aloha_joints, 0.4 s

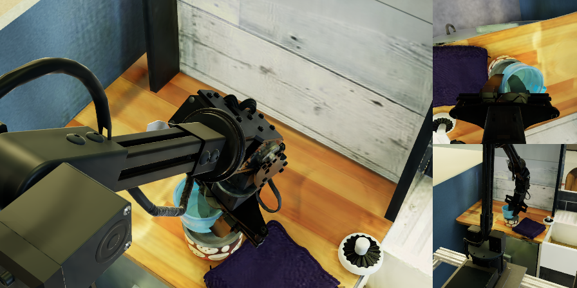R joints -2 9 32 19 47 -1, 284 26 63, 6 21 -97, 24 95 22, 6. Camera 9 -150 595, 52 34 -79, 54 -84 0
[-0.034, 0.150, 0.563, 0.329, 0.822, -0.020, 0.12]

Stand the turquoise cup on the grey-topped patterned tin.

[-0.074, 0.164, 0.553, 0.324, 0.835, -0.051, 0.00]
